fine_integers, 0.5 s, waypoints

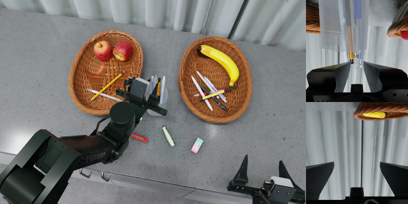R 245 -256 174, 100 -4 -6, 4 100 0, 84. L 456 57 131, 93 -34 -13, 33 94 -6, 27. Camera 93 10 775, 42 5 -90, 14 -99 1
24478,-25646,17427,359,16292,-352,8380,45571,5716,13109,2488,16914,-3008,2675

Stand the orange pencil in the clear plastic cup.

24479,-25652,17435,358,16291,-357,8380,42837,7062,14935,2742,17409,-2913,2722
